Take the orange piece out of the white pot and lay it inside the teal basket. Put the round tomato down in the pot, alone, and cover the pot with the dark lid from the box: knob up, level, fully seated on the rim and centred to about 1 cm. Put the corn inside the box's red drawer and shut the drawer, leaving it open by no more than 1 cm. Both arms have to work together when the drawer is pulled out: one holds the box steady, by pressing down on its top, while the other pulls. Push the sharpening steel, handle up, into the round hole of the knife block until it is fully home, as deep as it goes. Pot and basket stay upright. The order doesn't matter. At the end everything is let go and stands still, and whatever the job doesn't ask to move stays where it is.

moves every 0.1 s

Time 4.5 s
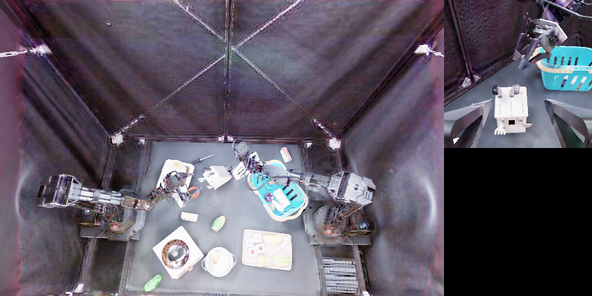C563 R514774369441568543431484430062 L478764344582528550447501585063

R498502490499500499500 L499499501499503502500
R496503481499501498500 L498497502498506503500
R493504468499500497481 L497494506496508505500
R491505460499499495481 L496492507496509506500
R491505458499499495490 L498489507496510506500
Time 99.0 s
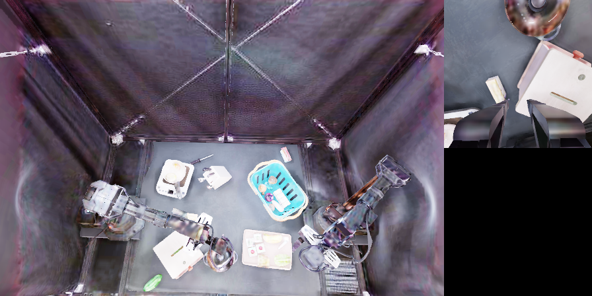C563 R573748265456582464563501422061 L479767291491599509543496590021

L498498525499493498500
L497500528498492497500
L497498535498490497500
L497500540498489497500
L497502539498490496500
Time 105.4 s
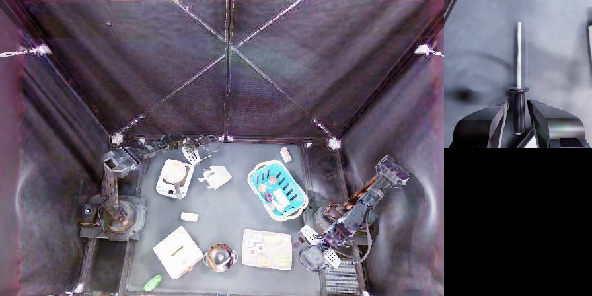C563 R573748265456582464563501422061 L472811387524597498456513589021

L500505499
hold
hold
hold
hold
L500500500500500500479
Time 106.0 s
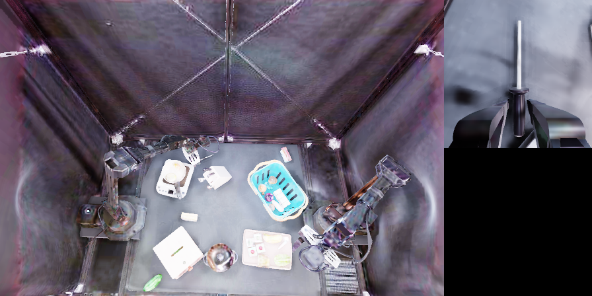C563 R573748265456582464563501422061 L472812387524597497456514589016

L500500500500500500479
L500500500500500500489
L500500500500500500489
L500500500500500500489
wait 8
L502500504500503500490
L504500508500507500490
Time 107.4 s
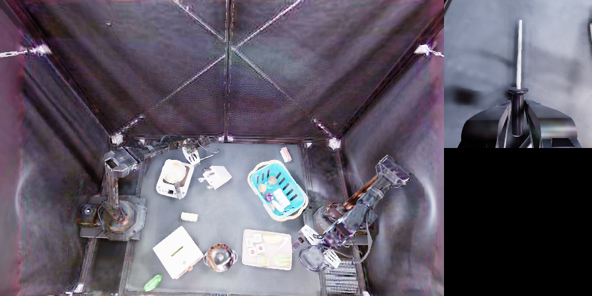C563 R573748265456582464563501422061 L472812387524597497458514590012

L508500516500512500490
L510500521500514499490
L509500520501510499490
L508498520501507499490
L506498520501507499490
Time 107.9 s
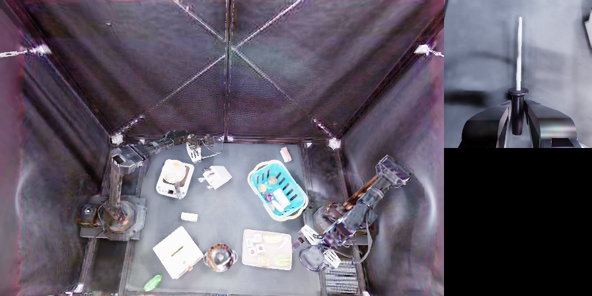C563 R573748265456582464563501422061 L475813391522597491476515596011

L505498520501507499490
L504498519502506499490
L503498518502504499490
L503498518502503499490
L503498519502504499490
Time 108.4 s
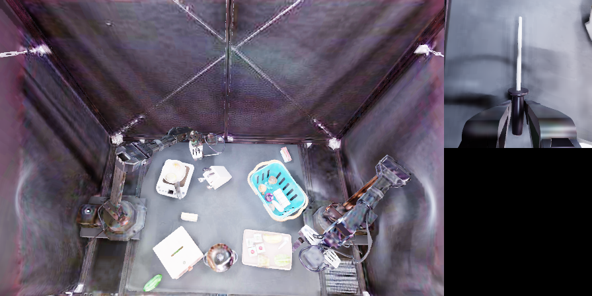C563 R573748265456582464563501422061 L477813394521597488487515598011

L503498519502504499490
L501497516
L499498513
L498498512
L498497512
L498497512
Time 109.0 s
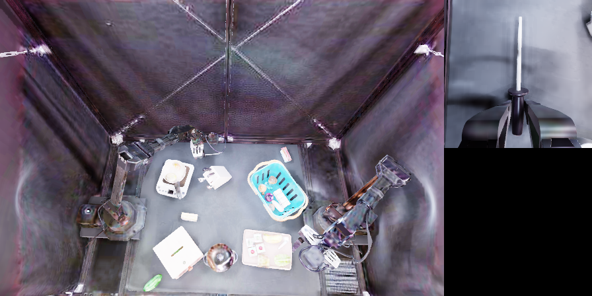C563 R573748265456582464563501422061 L478813396520597488491515599011

L498497512
L498498509
L498498506
L500498502
L502498499
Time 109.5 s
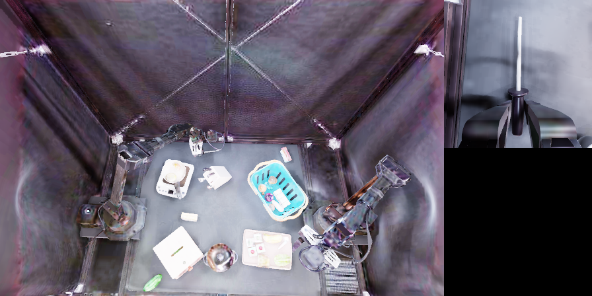C563 R573748265456582464563501422061 L477812399521597490489513599011

L503498498
L503499497
L502499497
L501500497
L501499498
L501499498
L502499498
L501499498
hold
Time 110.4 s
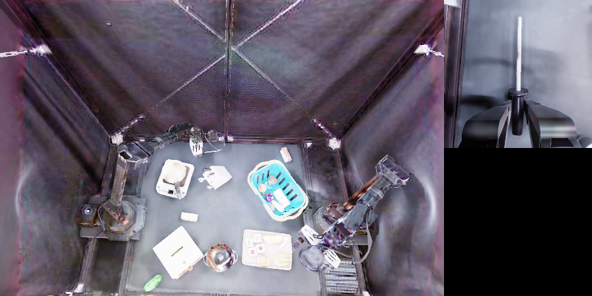C563 R573748265456582464563501422061 L477812399521597490489513599011

hold
hold
L500500500500500500514
L500500500500500500514
L500500500500500500511
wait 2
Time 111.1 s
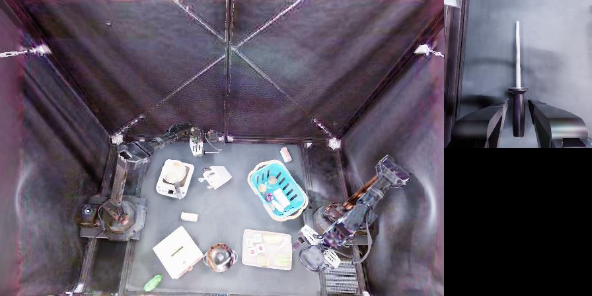C563 R573748265456582464563501422061 L477812399521597489489513599023

hold
hold
L498500500500500496500
L497500500500500492500
L494497502500499486500
L490498504499497483500
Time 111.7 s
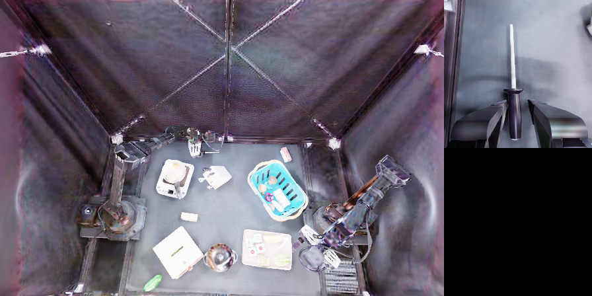C563 R573748265456582464563501422061 L478812398532594489493514599023

L491498505500496487500
L490498505500496486500
L491497502500498484500
L491498503499497487500
L492498503499496489500
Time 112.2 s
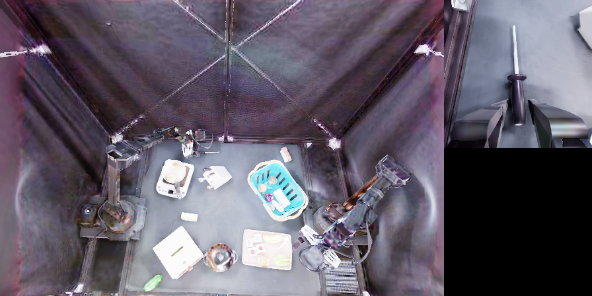C563 R573748265456582464563501422061 L475812398551585489494516599023

L494498502499497490500
L495498502500498493500
L495498503500498496500
L496499502
L496499502
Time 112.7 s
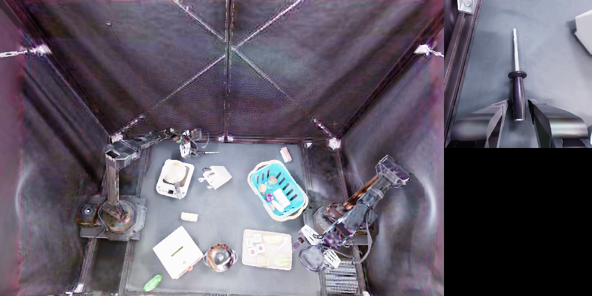C563 R573748265456582464563501422061 L474812398558581490494517598023

L497498502
L497499502
L497499502
L499499502
hold
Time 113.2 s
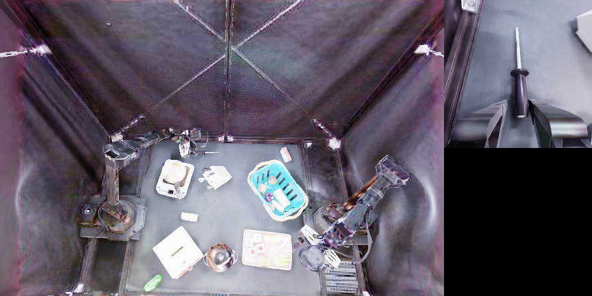C563 R573748265456582464563501422061 L473812399558581490493517598023

hold
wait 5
L499500500500500500476
L500500500500500500476
L500500500500500500488
L500500499500500501489
